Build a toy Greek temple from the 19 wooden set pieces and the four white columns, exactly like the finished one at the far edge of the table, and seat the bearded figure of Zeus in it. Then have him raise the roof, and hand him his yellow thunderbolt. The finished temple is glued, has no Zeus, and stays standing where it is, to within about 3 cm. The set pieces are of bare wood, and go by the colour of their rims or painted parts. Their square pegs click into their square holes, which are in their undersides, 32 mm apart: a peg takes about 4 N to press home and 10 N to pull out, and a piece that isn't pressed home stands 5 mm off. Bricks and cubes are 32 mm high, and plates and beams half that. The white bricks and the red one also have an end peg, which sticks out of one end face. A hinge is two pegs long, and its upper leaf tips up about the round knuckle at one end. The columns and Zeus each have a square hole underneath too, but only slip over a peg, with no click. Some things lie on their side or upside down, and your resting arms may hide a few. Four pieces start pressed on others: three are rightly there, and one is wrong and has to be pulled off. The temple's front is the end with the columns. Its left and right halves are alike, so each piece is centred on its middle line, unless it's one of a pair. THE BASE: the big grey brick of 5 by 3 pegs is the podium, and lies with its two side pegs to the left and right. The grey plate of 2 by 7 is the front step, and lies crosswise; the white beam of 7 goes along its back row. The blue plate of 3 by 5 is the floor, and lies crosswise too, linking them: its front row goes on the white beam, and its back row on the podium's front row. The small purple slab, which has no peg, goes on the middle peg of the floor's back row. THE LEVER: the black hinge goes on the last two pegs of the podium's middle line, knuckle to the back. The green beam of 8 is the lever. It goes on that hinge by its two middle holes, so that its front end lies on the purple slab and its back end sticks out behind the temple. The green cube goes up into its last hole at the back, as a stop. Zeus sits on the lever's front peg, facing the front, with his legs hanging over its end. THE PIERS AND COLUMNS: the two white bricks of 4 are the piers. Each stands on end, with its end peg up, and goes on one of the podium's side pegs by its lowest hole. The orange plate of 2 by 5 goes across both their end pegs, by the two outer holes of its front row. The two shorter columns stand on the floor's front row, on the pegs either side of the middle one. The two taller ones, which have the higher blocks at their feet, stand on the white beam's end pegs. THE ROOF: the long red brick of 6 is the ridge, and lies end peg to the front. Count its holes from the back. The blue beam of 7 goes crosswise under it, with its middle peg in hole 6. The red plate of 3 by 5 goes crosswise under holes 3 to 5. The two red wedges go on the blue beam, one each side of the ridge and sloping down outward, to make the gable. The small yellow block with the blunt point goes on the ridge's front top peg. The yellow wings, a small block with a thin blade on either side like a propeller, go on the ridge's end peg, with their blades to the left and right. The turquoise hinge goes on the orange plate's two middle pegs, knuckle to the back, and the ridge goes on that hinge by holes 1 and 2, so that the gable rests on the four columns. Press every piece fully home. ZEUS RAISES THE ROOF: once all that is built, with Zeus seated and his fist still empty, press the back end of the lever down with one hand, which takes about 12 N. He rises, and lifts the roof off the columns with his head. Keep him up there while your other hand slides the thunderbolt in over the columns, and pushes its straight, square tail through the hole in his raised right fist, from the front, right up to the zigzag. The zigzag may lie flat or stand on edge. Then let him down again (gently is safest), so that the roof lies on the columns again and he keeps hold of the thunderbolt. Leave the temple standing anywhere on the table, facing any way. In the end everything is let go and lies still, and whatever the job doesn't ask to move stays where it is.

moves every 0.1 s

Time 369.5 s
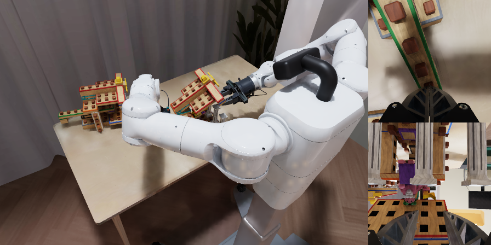C545 R536689470411527463539501408032e647618472 L467723453500600500508500400000e473628379

R519494510 L503508495
R518494509 L503508495
R523493509e522503489 L503508495
R524493511e523504488 L503508495
R512495507 L503508495
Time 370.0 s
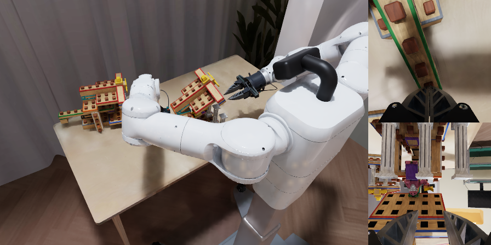C545 R546686474411527463538501408032e656618467 L467723453500600500508500400000e473628379

R510495505 L503508495
R512495505 L503508495
R512496506 L503508495
R510498505 L503508495
R509498504 L503508495
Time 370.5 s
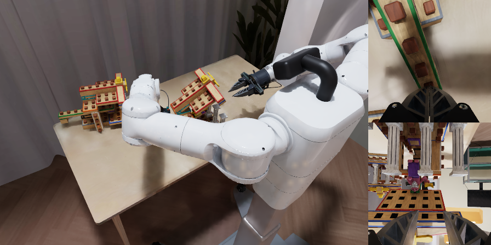C545 R551684476411527463538501408032e660618465 L467723453500600500508500400000e473628379

R508498504 L503508495
R507499503 L503508495
R507499503 L503508495
R507499503 L503508495
R505500502 L503508495
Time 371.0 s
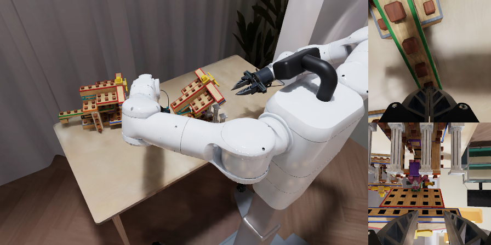C545 R554682478411527464538501408032e662618463 L467723453500600500508500400000e473628379

R502501501 L503508495
L503508495
L503508495
L503508495
L503508495
L503508495
L503508495
L503508495
L503506496
L503503497
L503501497
L503498497
L504496498
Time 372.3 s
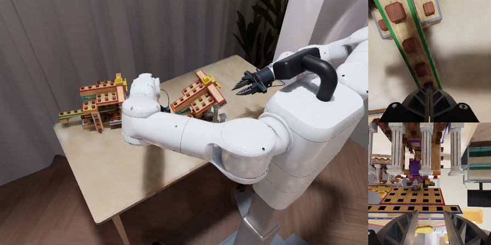C545 R555683478411527464538501408032e662619463 L467722453500600500508500400000e473627380

L504496498
L503496498
L503496498
L503496498
L503496498
